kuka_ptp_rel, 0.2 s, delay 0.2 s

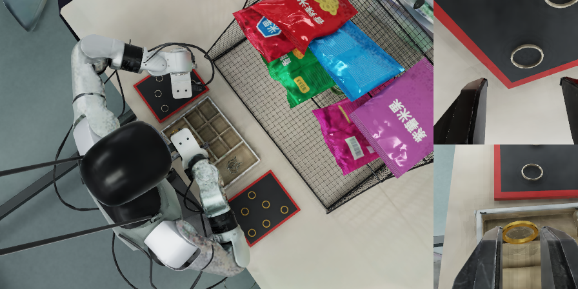R joints -30 -33 53 -36 27 45 18, 149 81 49, 6 86 -51, 100 -7 0, 18. L joints -59 72 -67 -13 31 17 -78, 273 238 32, 18 33 -93, -85 52 2, 37. Camera 74 -173 1220, 12 15 -98, 79 -61 0

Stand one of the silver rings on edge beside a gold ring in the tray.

R: PTP_REL {A1 0.37, A2 0.14, A3 1.28, A4 3.64, A5 -1.49, A6 -3.90, A7 1.44}
R: GRIP(13.0)
L: PTP_REL {A1 0.66, A2 -0.84, A3 -0.78, A4 0.66, A5 0.51, A6 0.52, A7 1.12}
L: GRIP(36.6)
